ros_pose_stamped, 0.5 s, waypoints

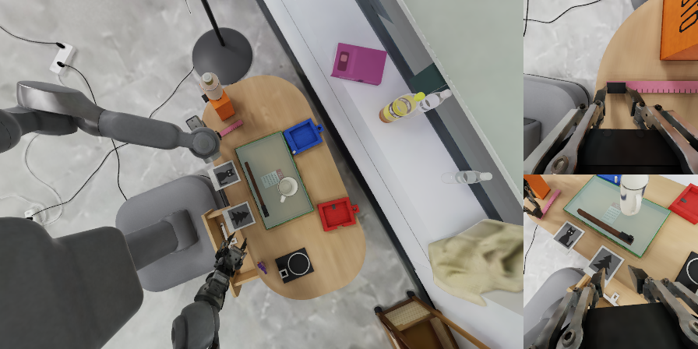R 262 -92 142, 38 33 -86, 66 -75 0, 46. L 281 335 21, -7 34 -94, 99 17 -1, 30. Camera 411 54 841, 2 6 -100, 93 -37 0
right_pose: {position: {x: 0.2625, y: -0.0915, z: 0.1425}, orientation: {x: -0.904, y: -0.340, z: -0.243, w: 0.092}}
right_gripper: {position: 0.0456}
left_pose: {position: {x: 0.2812, y: 0.3354, z: 0.0209}, orientation: {x: -0.636, y: -0.752, z: -0.108, w: 0.136}}
left_gripper: {position: 0.0300}

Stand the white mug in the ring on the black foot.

right_pose: {position: {x: 0.3035, y: -0.0637, z: 0.1452}, orientation: {x: -0.929, y: -0.282, z: -0.230, w: 0.070}}
right_gripper: {position: 0.0339}
left_pose: {position: {x: 0.2820, y: 0.3372, z: 0.0273}, orientation: {x: -0.645, y: -0.743, z: -0.117, w: 0.136}}
left_gripper: {position: 0.0461}
